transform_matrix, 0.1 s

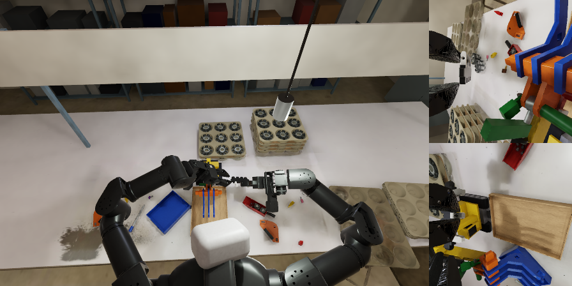R 466 -157 288, 39 49 -78, -19 87 46, 10. L 479 -84 324, 15 -73 -67, 98 22 -1, 30. Camera -57 16 1258, 64 -3 -77, -5 -100 0
right matrix: -0.900 -0.191 0.392 0.466 0.030 0.870 0.493 -0.157 -0.435 0.456 -0.777 0.288; gripper: 0.010
left matrix: -0.154 0.976 0.152 0.479 0.649 0.216 -0.729 -0.084 -0.745 -0.013 -0.667 0.324; gripper: 0.030

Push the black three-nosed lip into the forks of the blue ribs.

right matrix: -0.900 -0.191 0.392 0.466 0.031 0.869 0.493 -0.157 -0.435 0.456 -0.777 0.288; gripper: 0.000
left matrix: -0.156 0.976 0.150 0.479 0.653 0.216 -0.726 -0.086 -0.741 -0.015 -0.671 0.319; gripper: 0.031
